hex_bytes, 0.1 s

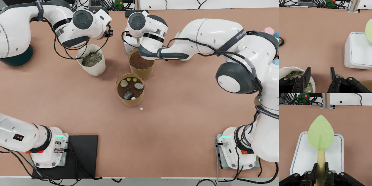R -37 828 694, -2 85 53, 100 0 5, 19. L -229 766 637, -2 87 50, 100 1 3, 45. Camera 1016, -3 94 35, 100 3 0

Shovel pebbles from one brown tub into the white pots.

80080080080B7FD7FAFFF800800800800800800815
